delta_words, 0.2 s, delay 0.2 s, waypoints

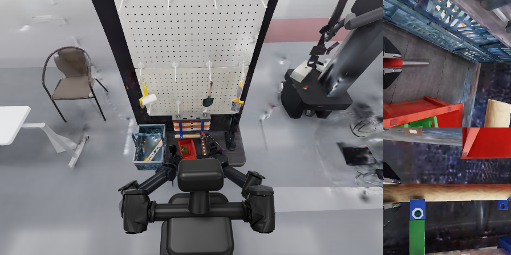R 101 1215 758, -31 1 95, 0 -100 1, 24. L -145 1311 646, -23 69 68, 95 1 31, 13. Camera 1342, -1 82 57, 100 1 0

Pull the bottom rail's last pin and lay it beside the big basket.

R right 0 tipaway 0 close 24 L right 2 down 5 tipaway 0 open 13
